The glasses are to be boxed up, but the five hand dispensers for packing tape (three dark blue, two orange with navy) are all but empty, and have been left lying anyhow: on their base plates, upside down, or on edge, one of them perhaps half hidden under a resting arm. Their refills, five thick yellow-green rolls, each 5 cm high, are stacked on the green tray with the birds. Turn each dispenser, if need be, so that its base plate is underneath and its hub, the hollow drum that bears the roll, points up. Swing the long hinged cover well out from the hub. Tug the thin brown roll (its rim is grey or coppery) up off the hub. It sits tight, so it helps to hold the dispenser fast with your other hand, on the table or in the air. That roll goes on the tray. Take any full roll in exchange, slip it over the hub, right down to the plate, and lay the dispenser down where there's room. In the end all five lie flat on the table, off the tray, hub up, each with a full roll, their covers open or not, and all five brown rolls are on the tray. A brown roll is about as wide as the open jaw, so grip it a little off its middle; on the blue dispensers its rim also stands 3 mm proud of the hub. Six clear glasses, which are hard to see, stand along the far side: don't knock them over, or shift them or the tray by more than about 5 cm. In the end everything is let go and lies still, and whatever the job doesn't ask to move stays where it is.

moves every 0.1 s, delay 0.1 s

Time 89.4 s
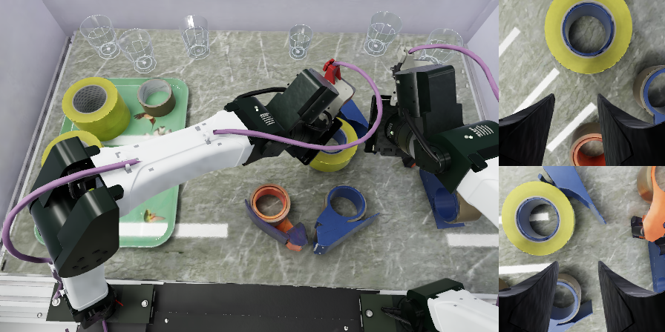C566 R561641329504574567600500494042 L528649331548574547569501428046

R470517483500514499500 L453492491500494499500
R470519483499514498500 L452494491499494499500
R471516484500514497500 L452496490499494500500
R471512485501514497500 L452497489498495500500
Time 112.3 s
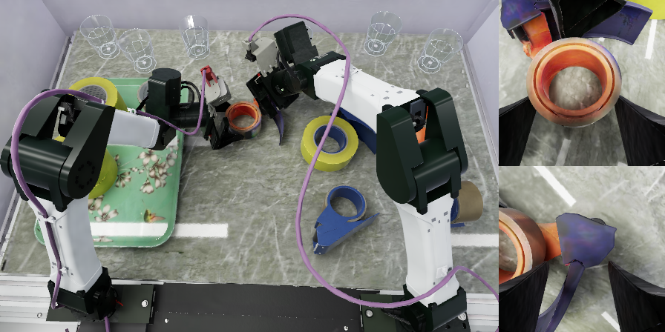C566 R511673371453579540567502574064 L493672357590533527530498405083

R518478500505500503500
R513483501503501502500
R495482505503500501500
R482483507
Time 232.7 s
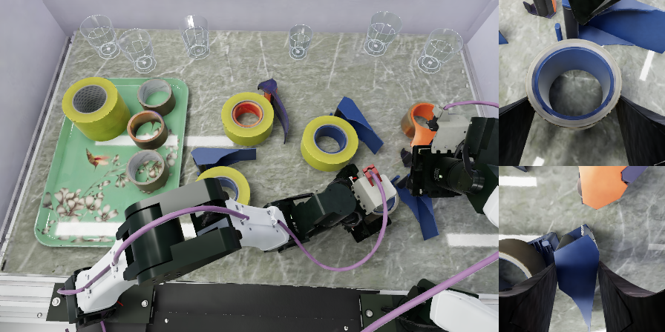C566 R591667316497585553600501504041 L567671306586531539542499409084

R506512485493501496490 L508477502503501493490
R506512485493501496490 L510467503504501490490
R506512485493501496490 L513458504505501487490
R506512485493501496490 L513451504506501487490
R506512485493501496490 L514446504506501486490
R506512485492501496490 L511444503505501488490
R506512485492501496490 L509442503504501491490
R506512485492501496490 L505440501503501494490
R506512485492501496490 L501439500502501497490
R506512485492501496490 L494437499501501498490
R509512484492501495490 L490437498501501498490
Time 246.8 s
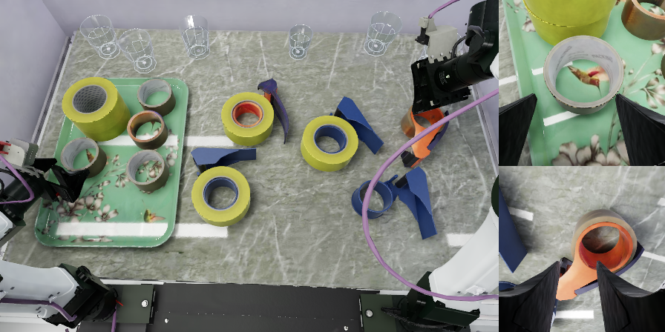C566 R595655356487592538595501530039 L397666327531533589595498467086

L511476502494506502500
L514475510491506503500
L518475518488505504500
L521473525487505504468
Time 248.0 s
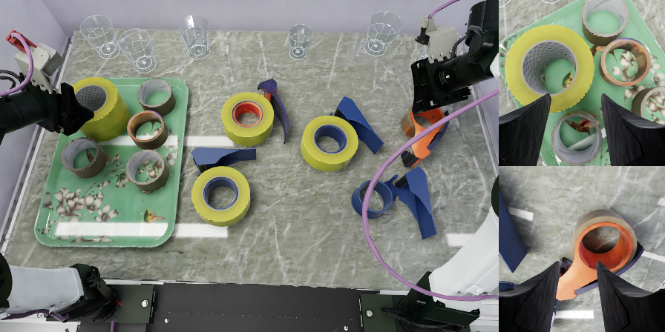C566 R595655356487592538595501530039 L412642350539557572587501451055

L509498512488499503500
L508500510490499503500
L509501511491500503500
L508499510493500503500
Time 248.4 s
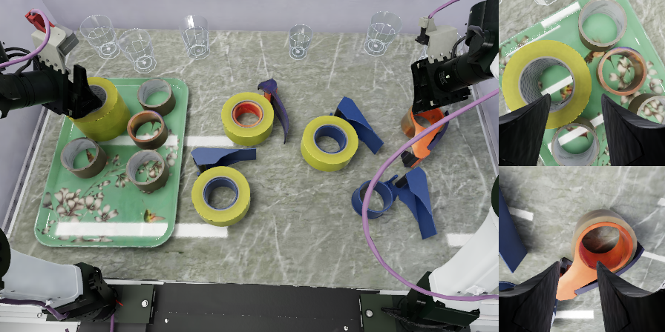C566 R595655356487592538595501530039 L415641356538565566587498451055

L507498508494500503500
L504499505496500503500
L503501504496500502500
L503503503497500502500
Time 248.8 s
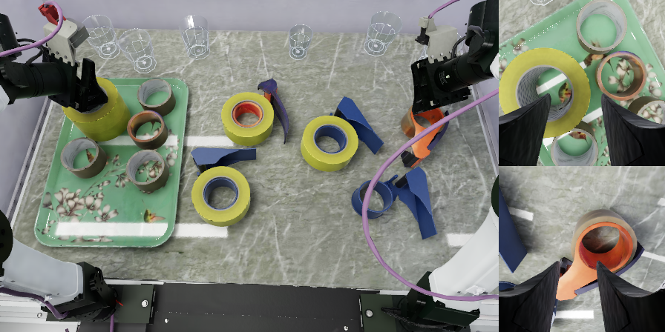C566 R595655356487592538595501530039 L417642358538568562587498450055

L504504504497500502500
L503502503498500502500
L503499503
L501496503
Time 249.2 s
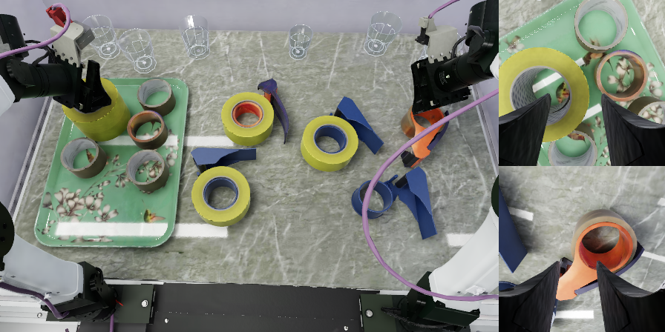C566 R595655356487592538595501530039 L418645359538571560587496450055

L501495503
L501494503
L501494503
L501495502
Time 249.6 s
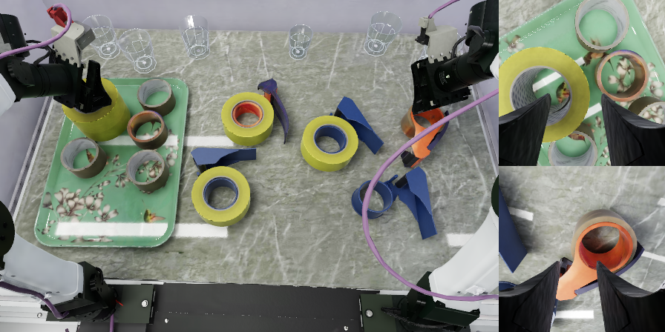C566 R595655356487592538595501530039 L418645359537571560587497450055

L501497500
hold
hold
hold
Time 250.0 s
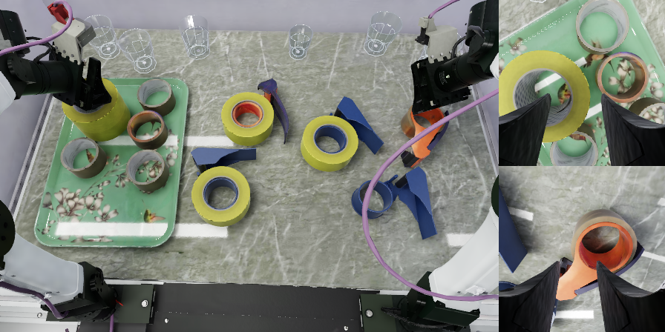C566 R595655356487592538595501530039 L418644359536571560587498450055

hold
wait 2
L501506504502500501500
L502513507504500502500
L502522506504500501500
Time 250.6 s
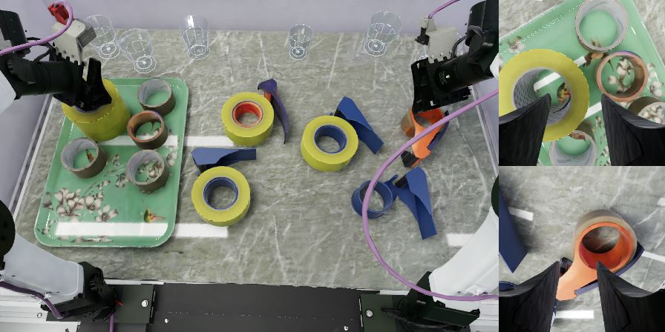C566 R595655356487592538595501530039 L418644360536571560587498450055

L502532502
L502536496499500499500
L502535494497500499500
L501526495
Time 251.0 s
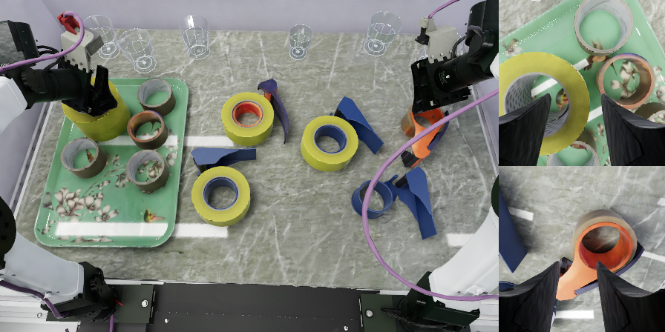C566 R595655356487592538595501530039 L419650360536570561586499450055

L501518496
L501512497
L501510497
L501511496
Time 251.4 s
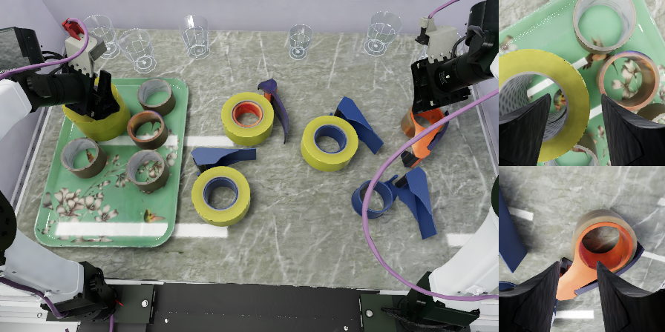C566 R595655356487592538595501530039 L419653360536571561586499450055

L501511496
L501510496499500500460
L501507497499500500460
L500503499500500500467
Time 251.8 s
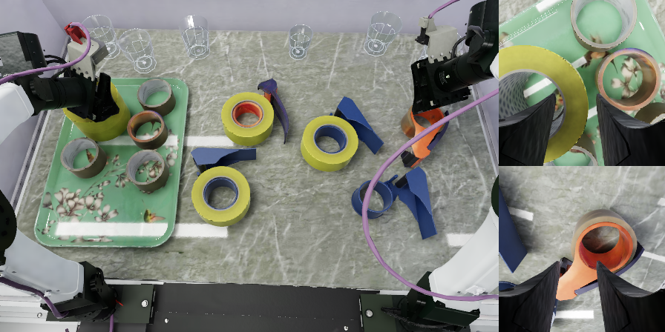C566 R595655356487592538595501530039 L420655359536571560587498450036

L500502499500500500483
L500502499500500500483
L500502499500500500483
L500492499
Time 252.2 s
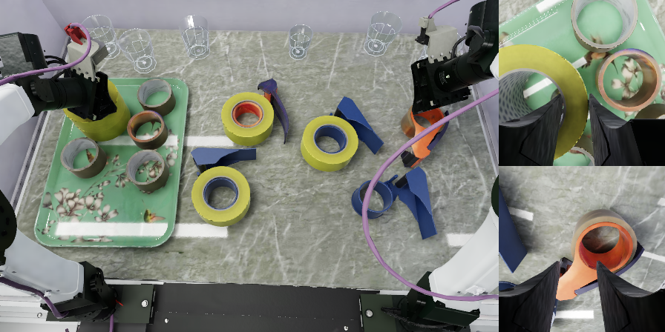C566 R595655356487592538595501530039 L420655359536571561587498450028

L500483498
L500472498
L500462498
L500463499
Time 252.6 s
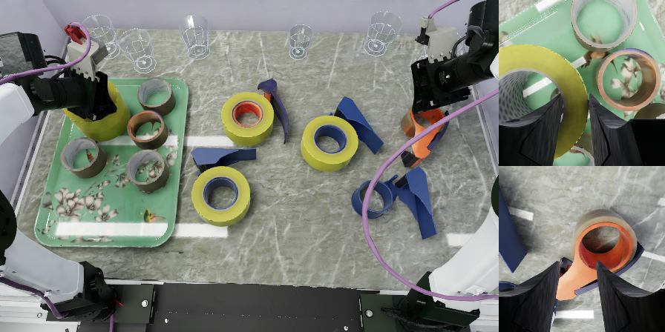C566 R595655356487592538595501530039 L420655358536572559587497450028

L499465503
L498467507506500502490
L497468509507500502490
L497468509507500502490
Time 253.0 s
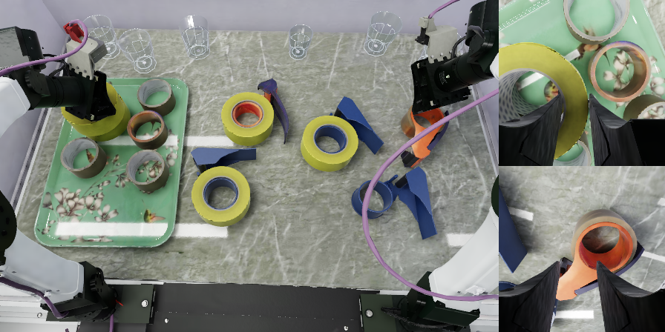C566 R595655356487592538595501530039 L420654356537574555587493451028

L497468509507500502490
L506463507508502502490
L515460505509503502490
L528465498508505501490
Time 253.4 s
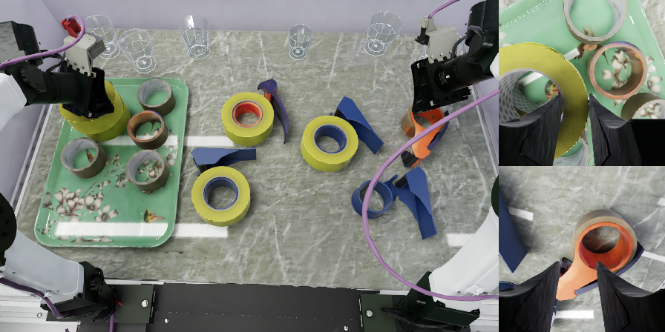C566 R595655356487592538595501530039 L421650356537575555587494451028

L538474492506506500490
L542484489505506499490
L542493486503505499490
L541501483501504499490
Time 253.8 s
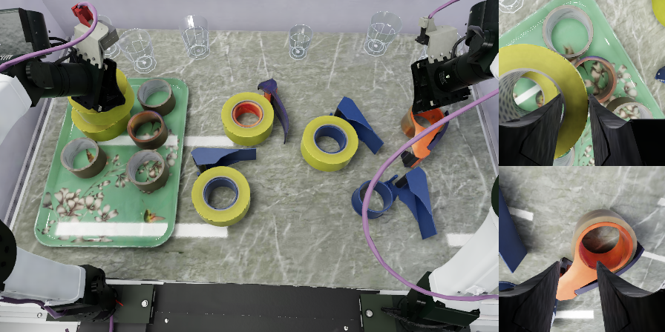C566 R595655356487592538595501530039 L432641354541571557583497444028

L540502485502503499490
L539501488503503499490
L539498490504503499490
L539496492505503500490
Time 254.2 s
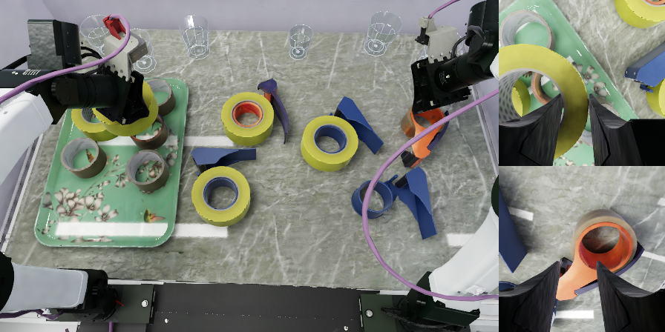C566 R595655356487592538595501530039 L446641347545572552579495439028

L539497493505502500490
L539499492505502499490
L538500492505502499490
L538500492505502499490
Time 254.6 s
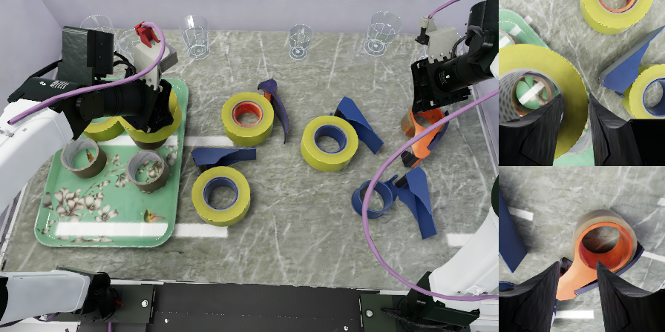C566 R595655356487592538595501530039 L460640341549572550575495434028

L538499493505502499490
L539499494506502499490
L539499494506502498490
L539500495506501498490
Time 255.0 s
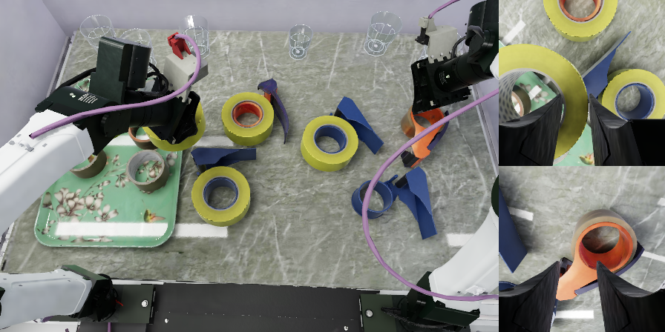C566 R595655356487592538595501530039 L473640335552572547570495429028

L539499495506501498490
L540498496506501498490
L541499496506501498490
L541500498506501498490
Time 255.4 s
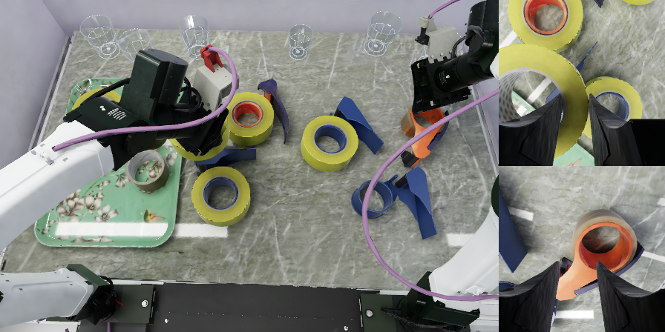C566 R595655356487592538595501530039 L485639329555571544566496425028

L543500500506501497490
L544501502505501497490
L546499503506501497490
L548494504506501496490
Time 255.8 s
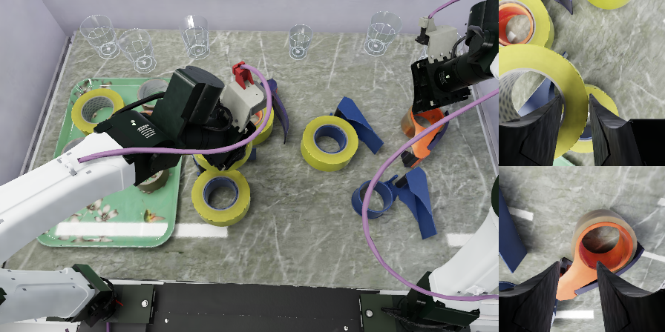C566 R595655356487592538595501530039 L497641322557572541561496421028

L551489505508501495490
L552488505508501494490
L552490504508501495490
L551492503507501495490
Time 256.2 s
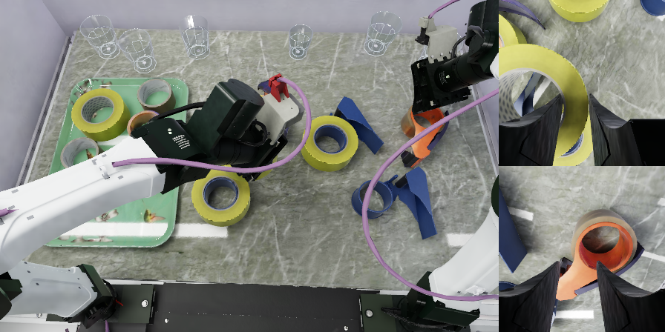C566 R595655356487592538595501530039 L510641317560571537556496417028

L550493503507501495490
L551492503507501495490
L552492502507501495490
L553493502507501494490
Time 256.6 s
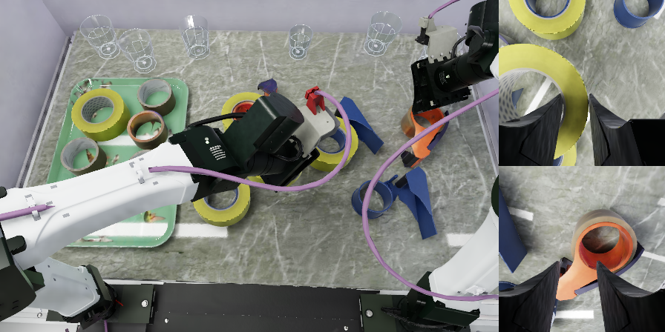C566 R595655356487592538595501530039 L523642312562570535552497414028

L552494501506501494490
L552496500506501494490
L552496500506501495490
L553497500506502494490
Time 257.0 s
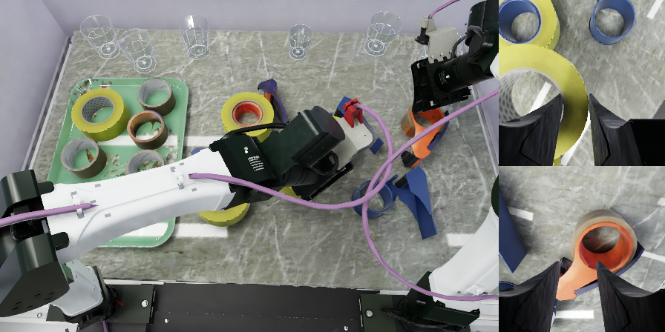C566 R595655356487592538595501530039 L536642308564569532547497412028

L553498499506502494490
L552499498506502495490
L552500498506501495490
L551499498506502495490
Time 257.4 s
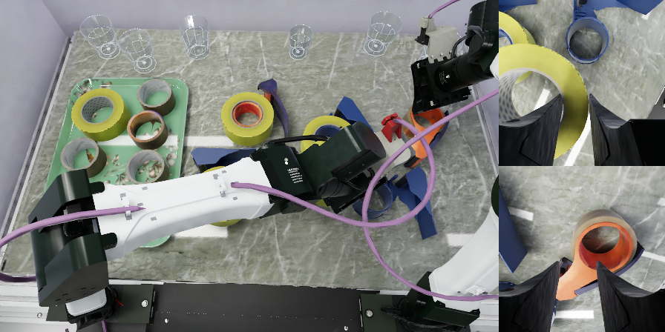C566 R595655356487592538595501530039 L550643303567568529542498409028

L546499498505501495490
L535500501504500496490
L529501503504499497490
L525501504504499497490
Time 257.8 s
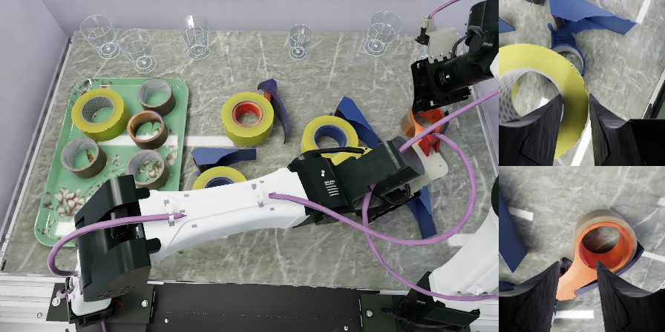C566 R595655356487592538595501530039 L562644299570566526537498407028

L524501505504499497490
L522501504504499497490
L519501504504499497490
L517501504504498497490
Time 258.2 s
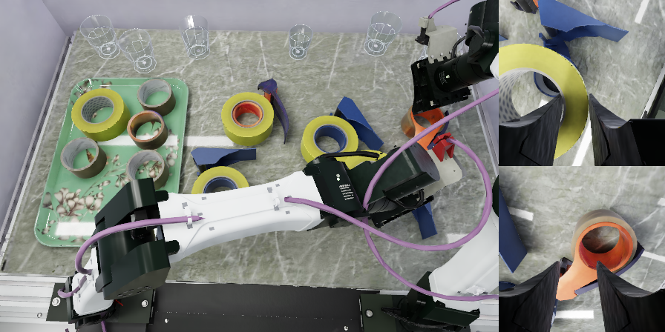C566 R595655356487592538595501530039 L567645297571566525536498407028

L516502505504498497490
L516502505504498497490
L516503506504498497490
L514503506504498497490
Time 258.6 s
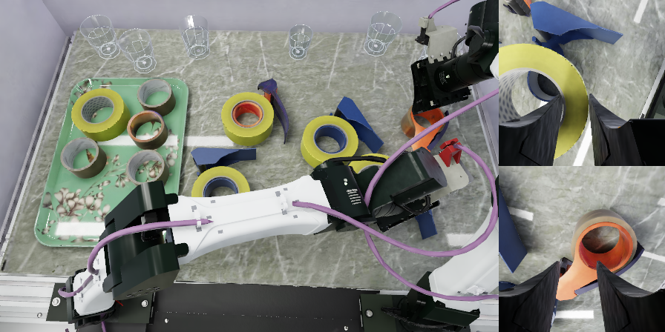C566 R595655356487592538595501530039 L569646296571566525535498406028

L512501507504498496490
L510499508504498496490
L510497509504498496490
L510497509504498496490
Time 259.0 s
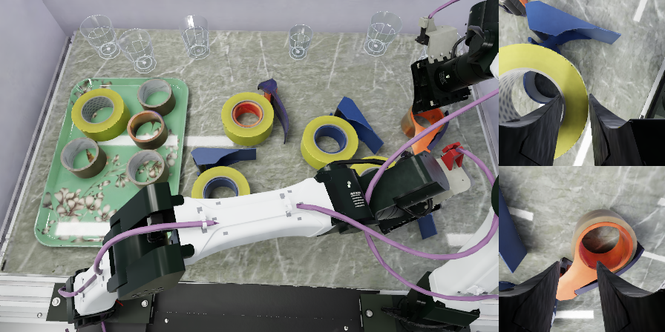C566 R595655356487592538595501530039 L570647295570567524534498406028

L510498509504498496490
L510497508504498496490
L509495507504498496490
L507493505503499496490
L505492503502500497490
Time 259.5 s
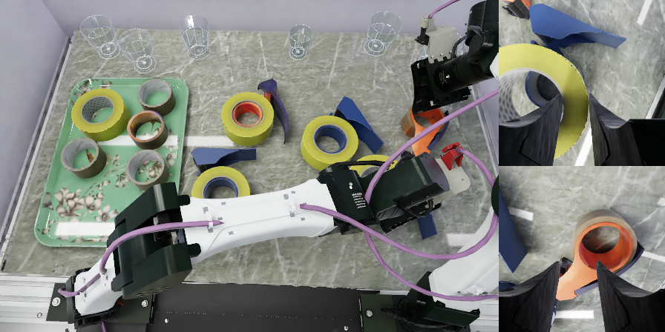C566 R595655356487592538595501530039 L571649297571565527536500407028

L503493501
L501496500
hold
L498502499
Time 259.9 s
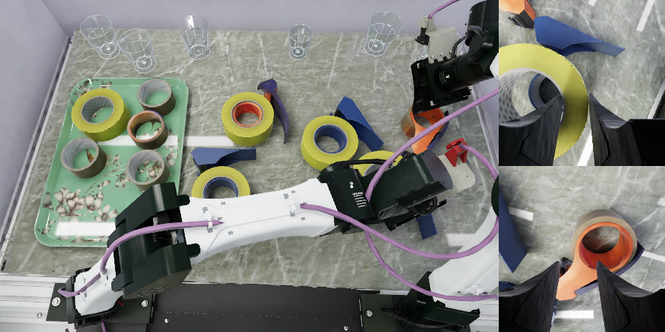C566 R595655356487592538595501530039 L573646298573563528536500407028

L498502499
L498502499
L498502499
L498502499
L498502499
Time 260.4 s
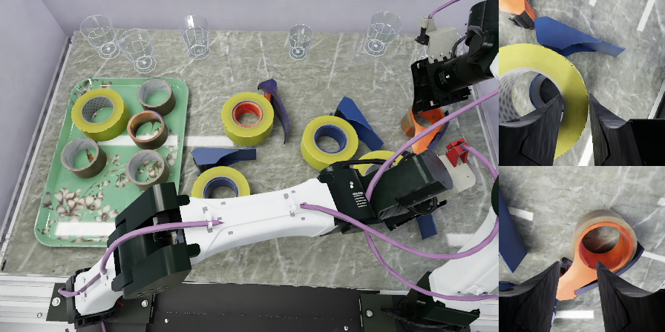C566 R595655356487592538595501530039 L573646298573563528536500407028

L498502499
L498502499
L498502499
L498502499
L499502499
L499501499
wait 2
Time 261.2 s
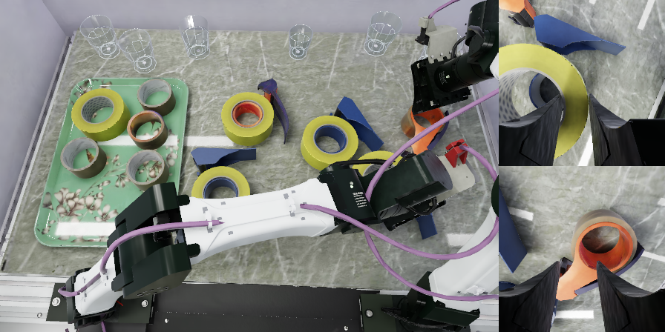C566 R595655356487592538595501530039 L573647298572563528536501407028

hold
L500502497499500500490
L500504495498500500490
L500505494
L500508495
L500511495
L500512496
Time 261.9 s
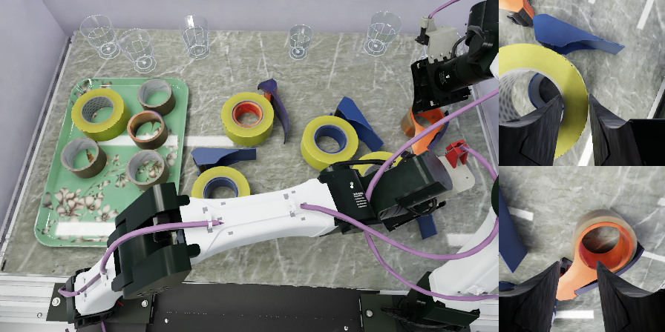C566 R595655356487592538595501530039 L573647297572563528536500407028

L499515496
L500517497
L500516497
L501516497
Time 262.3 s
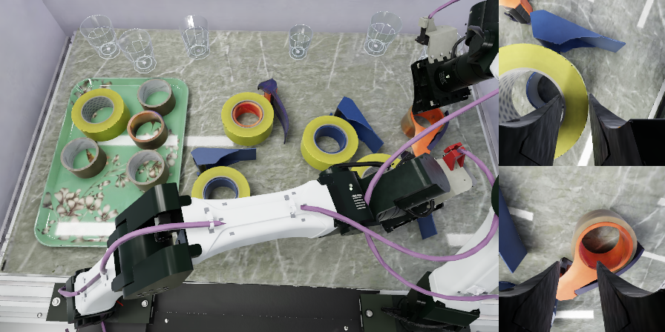C566 R595655356487592538595501530039 L572649297572564527535500406028

L502516497
L502516497
L501518497
L501519497
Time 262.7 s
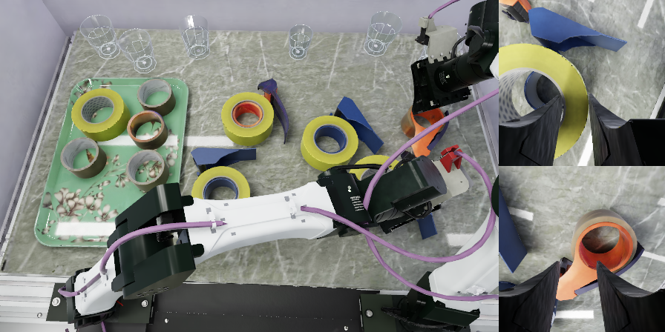C566 R595655356487592538595501530039 L572650297572564528535500406028

L501519497
L501520497
L502520497
L502520497
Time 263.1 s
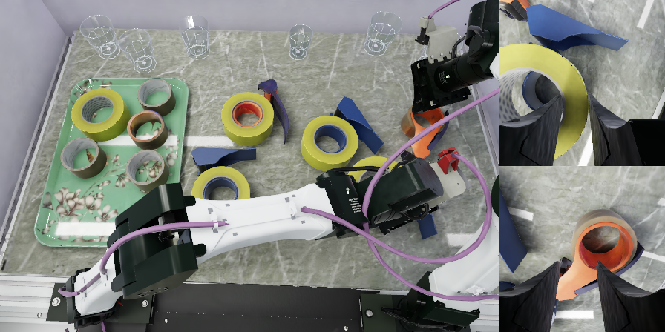C566 R595655356487592538595501530039 L572652297572563528535500406028

L503521498497499501490
L504521499497499501490
L504519499497499501490
L506516500497499501490
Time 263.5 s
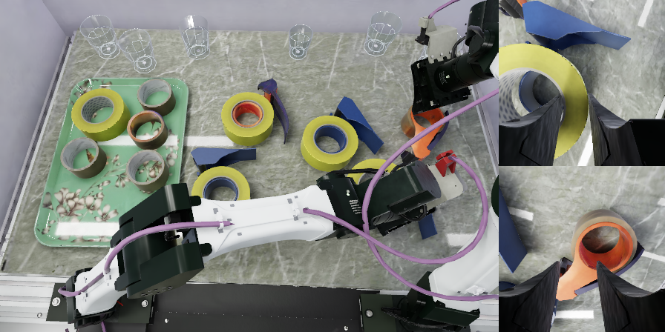C566 R595655356487592538595501530039 L572655297572564527535500406028

L509511501
L508511501
L505513502497498502490
L502512503497498503490
